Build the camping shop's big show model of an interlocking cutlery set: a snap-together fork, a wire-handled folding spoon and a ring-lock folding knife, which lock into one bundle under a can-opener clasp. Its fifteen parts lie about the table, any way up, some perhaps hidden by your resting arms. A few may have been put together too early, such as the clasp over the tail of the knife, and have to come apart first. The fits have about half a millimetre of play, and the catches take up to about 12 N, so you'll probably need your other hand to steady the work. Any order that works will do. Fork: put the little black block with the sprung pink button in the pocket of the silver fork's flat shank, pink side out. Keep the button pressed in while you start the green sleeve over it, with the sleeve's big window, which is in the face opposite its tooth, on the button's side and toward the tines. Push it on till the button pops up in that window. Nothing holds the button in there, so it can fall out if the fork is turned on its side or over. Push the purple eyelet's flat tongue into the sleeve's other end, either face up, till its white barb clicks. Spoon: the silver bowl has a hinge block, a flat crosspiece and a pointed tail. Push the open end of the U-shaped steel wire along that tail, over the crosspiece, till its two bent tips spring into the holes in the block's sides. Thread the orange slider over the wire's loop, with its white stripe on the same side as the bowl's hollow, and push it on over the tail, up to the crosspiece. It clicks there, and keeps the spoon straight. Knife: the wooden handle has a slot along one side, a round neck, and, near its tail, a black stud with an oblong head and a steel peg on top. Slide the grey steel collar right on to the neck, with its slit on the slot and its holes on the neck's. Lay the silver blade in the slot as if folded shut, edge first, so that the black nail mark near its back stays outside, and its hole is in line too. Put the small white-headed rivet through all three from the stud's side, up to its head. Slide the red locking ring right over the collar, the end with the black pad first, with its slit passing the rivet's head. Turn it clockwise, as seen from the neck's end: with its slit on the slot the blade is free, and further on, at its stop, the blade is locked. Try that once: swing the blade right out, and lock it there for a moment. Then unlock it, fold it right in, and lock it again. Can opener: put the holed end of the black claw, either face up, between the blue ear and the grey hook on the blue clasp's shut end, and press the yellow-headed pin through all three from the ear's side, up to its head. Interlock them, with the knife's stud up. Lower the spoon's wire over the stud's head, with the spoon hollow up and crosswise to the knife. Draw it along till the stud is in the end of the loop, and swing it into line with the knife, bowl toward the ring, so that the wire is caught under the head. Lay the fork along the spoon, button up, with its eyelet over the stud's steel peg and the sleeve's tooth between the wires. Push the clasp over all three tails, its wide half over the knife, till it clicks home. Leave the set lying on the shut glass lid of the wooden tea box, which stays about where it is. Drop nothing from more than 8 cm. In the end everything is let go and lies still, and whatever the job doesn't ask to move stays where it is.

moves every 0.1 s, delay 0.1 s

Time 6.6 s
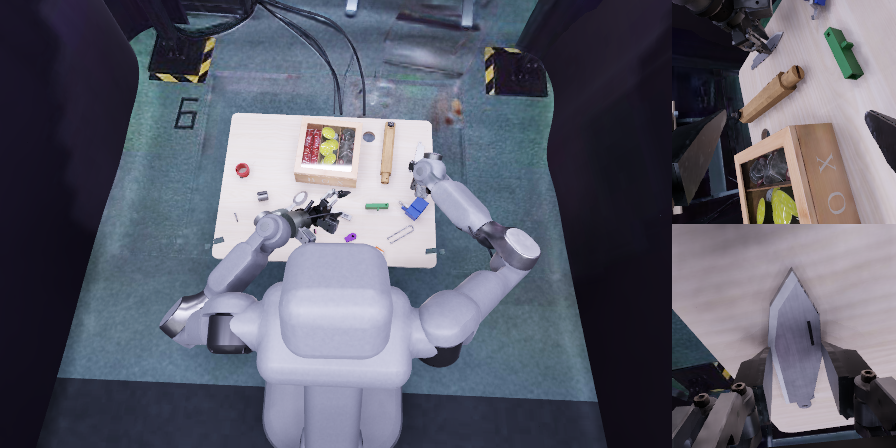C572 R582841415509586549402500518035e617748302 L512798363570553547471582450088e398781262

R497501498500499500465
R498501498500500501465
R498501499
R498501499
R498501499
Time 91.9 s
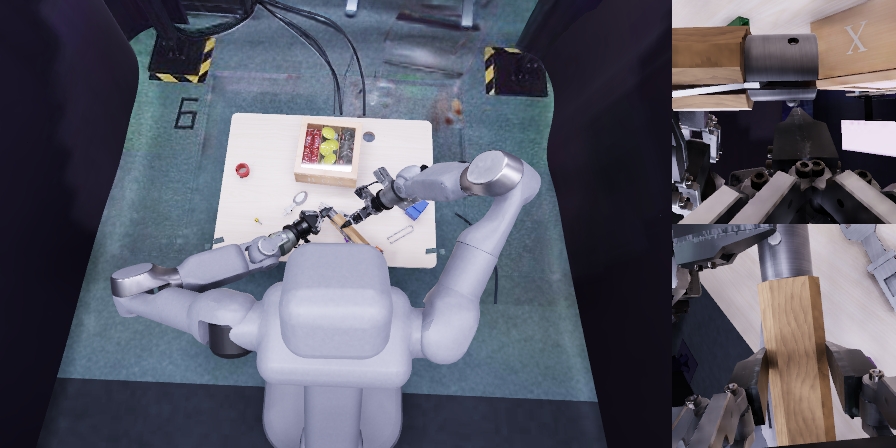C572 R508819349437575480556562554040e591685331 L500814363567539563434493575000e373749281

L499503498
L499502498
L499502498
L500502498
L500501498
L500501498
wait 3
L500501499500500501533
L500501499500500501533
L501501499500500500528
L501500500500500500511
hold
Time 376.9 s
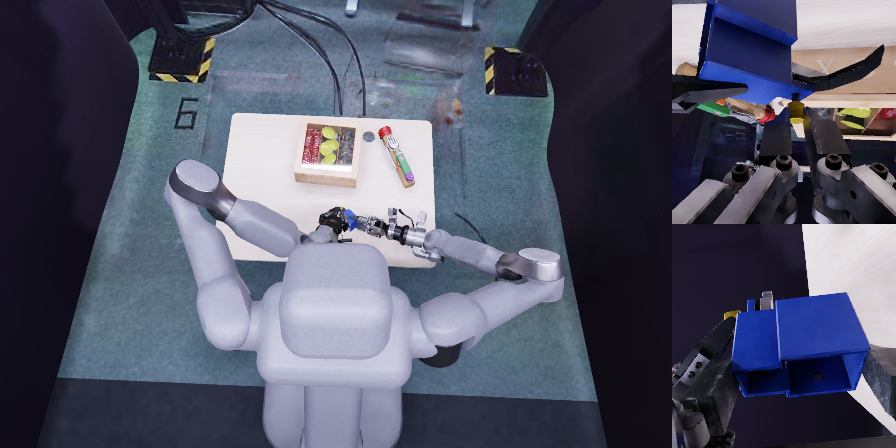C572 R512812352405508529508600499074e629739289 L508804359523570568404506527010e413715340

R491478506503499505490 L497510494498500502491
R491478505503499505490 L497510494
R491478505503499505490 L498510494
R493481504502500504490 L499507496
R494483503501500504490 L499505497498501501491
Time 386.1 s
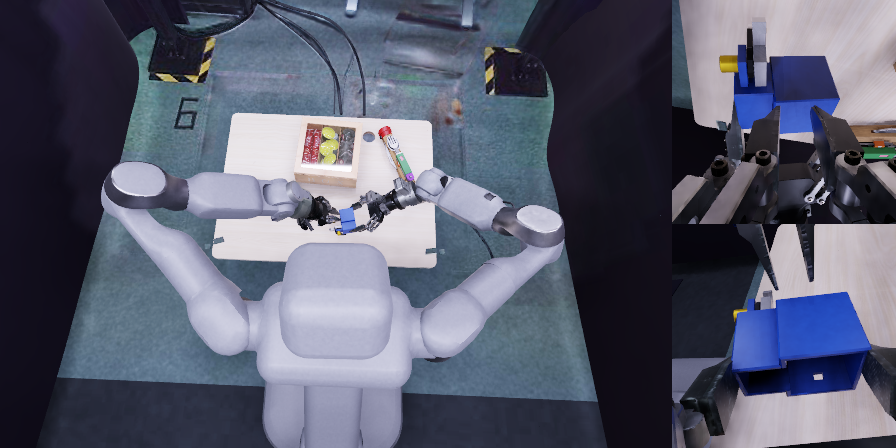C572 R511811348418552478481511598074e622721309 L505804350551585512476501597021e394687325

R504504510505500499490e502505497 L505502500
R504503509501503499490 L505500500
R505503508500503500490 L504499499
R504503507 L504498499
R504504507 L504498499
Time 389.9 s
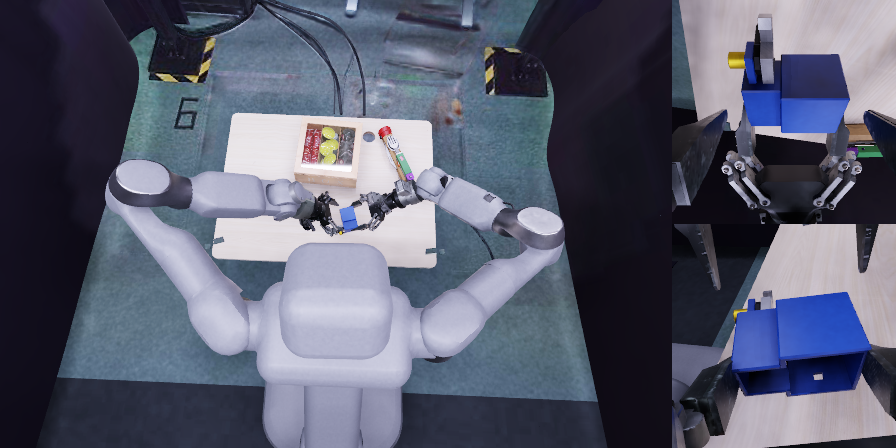C572 R511812350418554480478503598074e623722308 L507804349552585511478501598088e396687327

R501501502 L499501501
R501501502 L498501501
R501501502 L501507502
R501501501 L504512502
R501501501 L504510500
L504508500
L505508502
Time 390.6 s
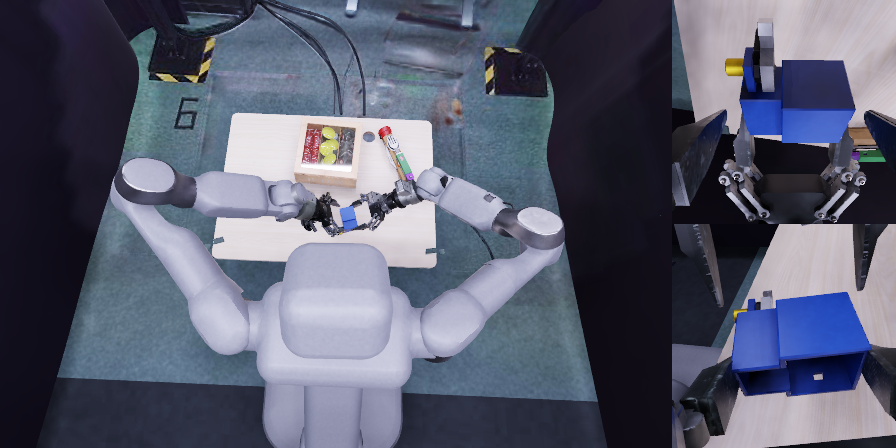C572 R512812350418554480479503598074e623722308 L509808350552585511478501597088e398689328

L505508501
L503506501
L503505501
L503505501
L504506501
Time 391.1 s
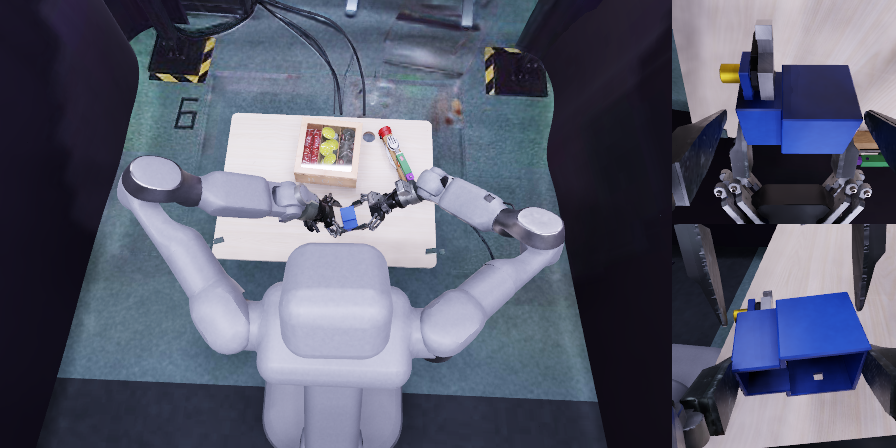C572 R512812350418554481479503598074e623722308 L510810350552585511478501598088e399691330

L503505501
L502503501
L502503501
L501502500
hold
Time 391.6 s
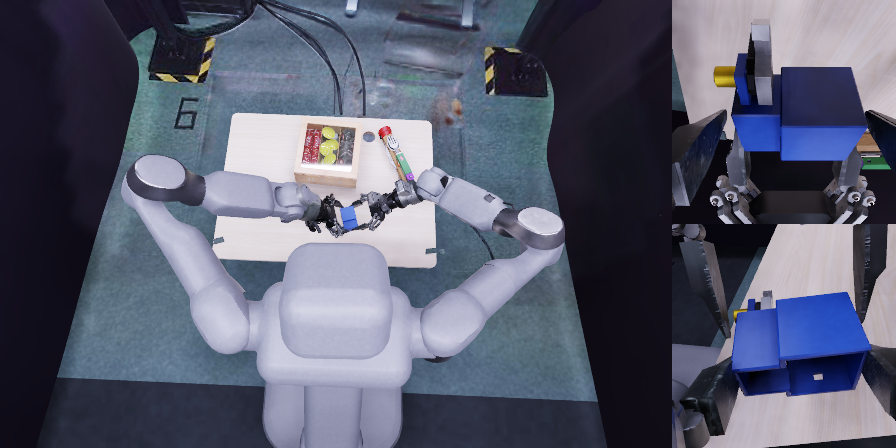C572 R512812350418554481479503598074e623722308 L511812350552585511478501598088e401692331

hold
hold
L500501500499500500460
L500501500499500500460
L500500501500500500460
L500500500500500500460
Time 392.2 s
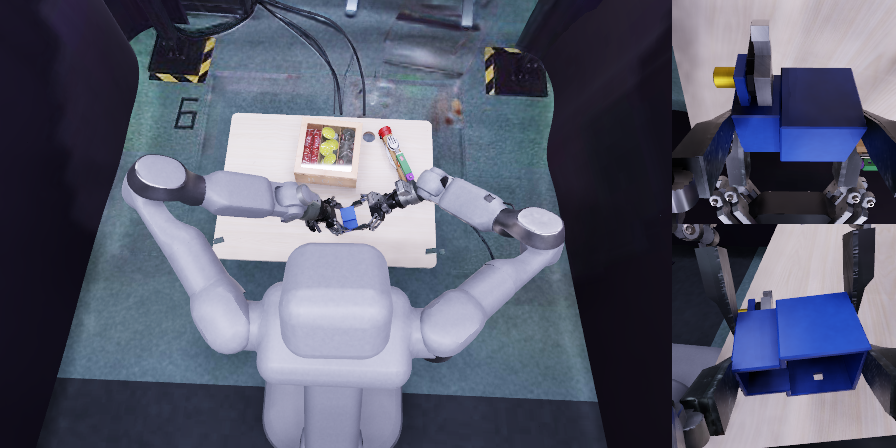C572 R512812350418554481479503598074e623722308 L511812350552585510478501598074e401692332

L500500500500500500460
L500500500500500500460
hold
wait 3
R500500500500500500514
R500500501500500500514
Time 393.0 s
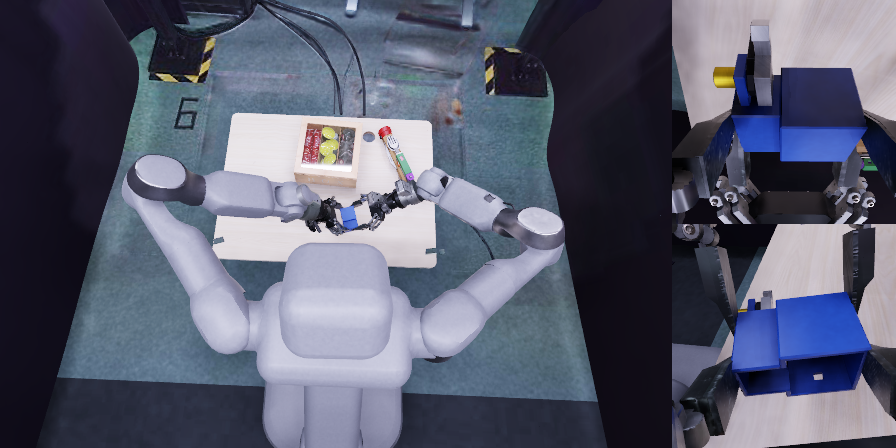C572 R512812350418554481479503598074e623722308 L511812350552585510478501598074e401692332

R500500501500500500512
R500500500500500500505
hold
hold
hold
R509494503 L497498498497495494490
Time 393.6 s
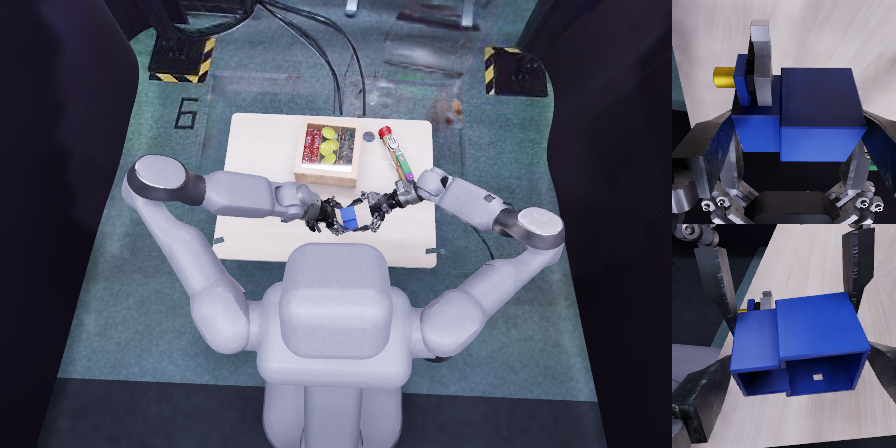C572 R512812350418554481479503598087e624721307 L511812350552585511478501598074e399693330

R518488505 L494495496494491488490
R527483511500504498500 L490496494492489487490
R530482513500508497500 L491496493492489487490
R519487508500505499500 L494498495496494492490
R516491511499508498500 L493499495495494492490
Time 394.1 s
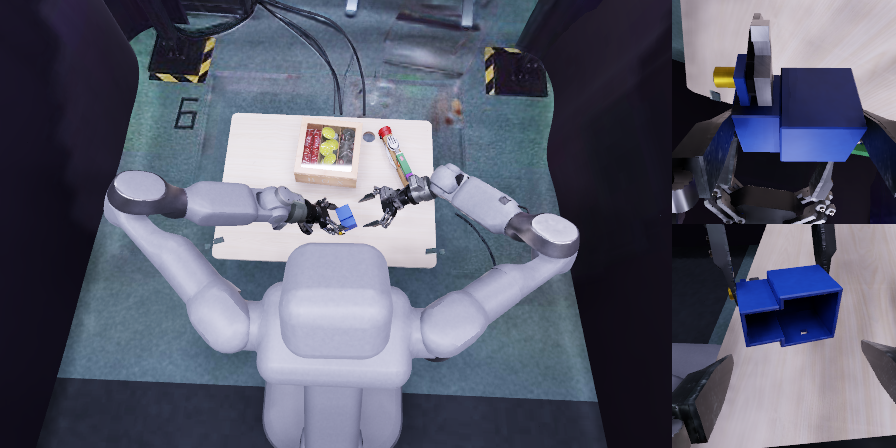C572 R523806354418555486486504599087e628717301 L508809350566574512464517592074e388699322

R520491516498513495500 L494494496494492488490
R525490522498516494500 L490495498493489487490
R523490523499515495500e512497479 L490495498492489487490
R521493525499515495500e509499482 L492494500492489486490e481519476
R520495526498516496500 L492494503493489486490e484519478
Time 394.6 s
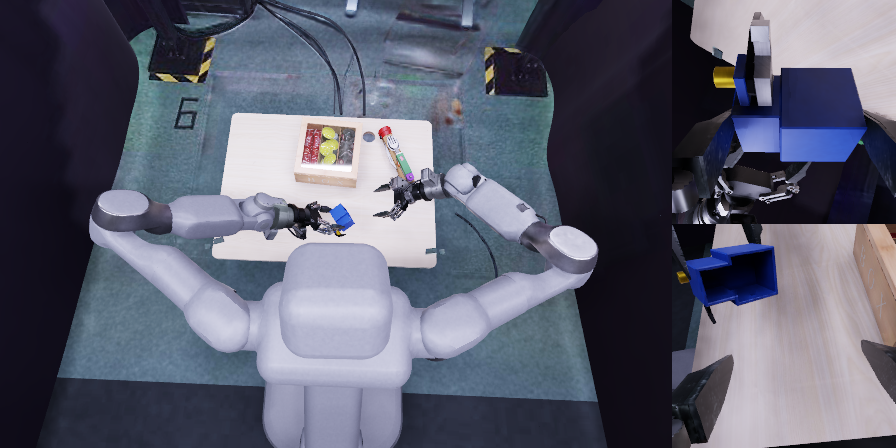C572 R532803363422562502510508599087e633715293 L506805349578561515457535583074e379704314

R519496526498516496500 L495494507493489486490
R520497527499516495500 L497495509493489487490
R519497527499515495500 L498497511493489487490
R518498527498515495500 L499497511493489486490
R517499529498515495500 L501499512494490487490
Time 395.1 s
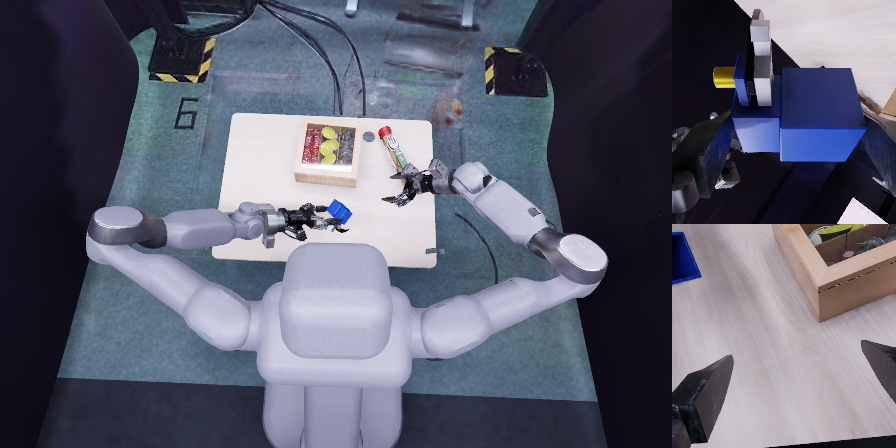C572 R543802378432570523542510590087e635713289 L505801354588540526453559566074e375714307

R516500529498515495500 L502501511494490487490
R516501529498515494500 L504501510493490486490e502524499
R515501529499515494500 L504503509493489486490e503526499
R514502530499515495500e496505508 L505503510493489487490
R513504529498515495500 L507503508493490487490
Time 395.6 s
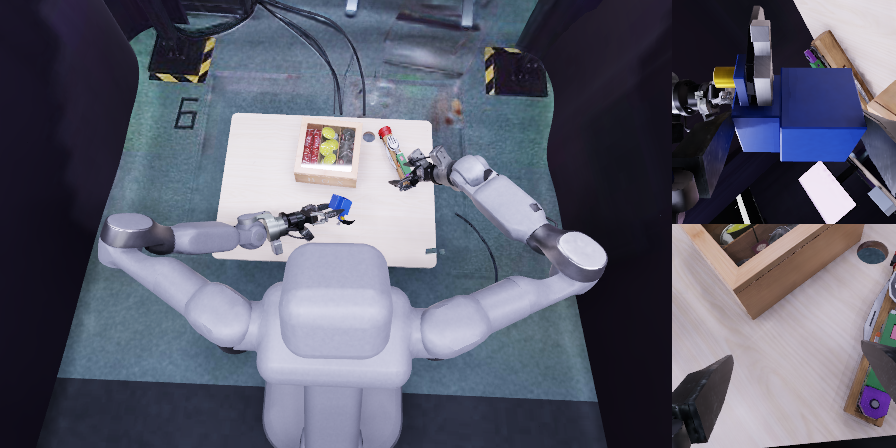C572 R551803391447576537564508576087e634713291 L506801359589524538458575551074e376723307

R512507529498515495500 L507503508493490486490
R511507529498515495500 L507504507493490486490
R510510529498515495500 L507505507493490487490e507534493
R509511528498515495500 L508505507494490487490e508536490
R504508516499508497500e490494517 L504503505496493491490
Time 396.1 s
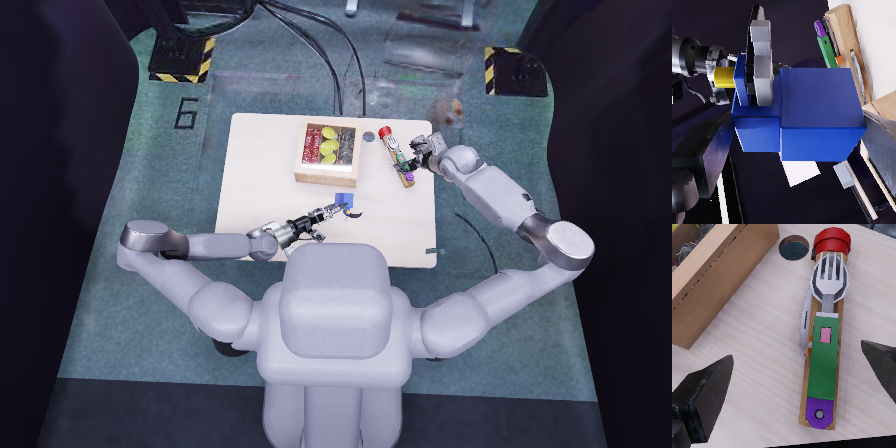C572 R559807407466582546584504554087e630716298 L510802364585509552470589533074e380736307

R501509514499507498500e489491518 L504504502496495493490
R505511516499509496500 L503502505497494492490
R502511516499508496500 L506502503497494492490e506524490
R500508509499505498500 L503502503497496495490e503519487
R499508507499503499500e491491513 L502501503497496495490
